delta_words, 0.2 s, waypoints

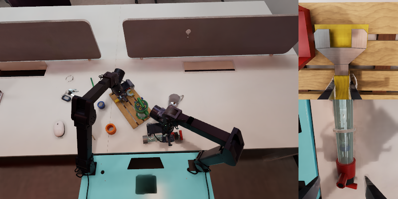R 81 858 266, 0 100 0, -10 0 99, 58. L -183 938 531, 11 99 9, 59 0 -81, 18. Camera 968, -1 88 48, 100 1 0

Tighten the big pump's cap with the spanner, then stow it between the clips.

R right 0 open 1 L right 1 down 6 tipaway 0 close 18
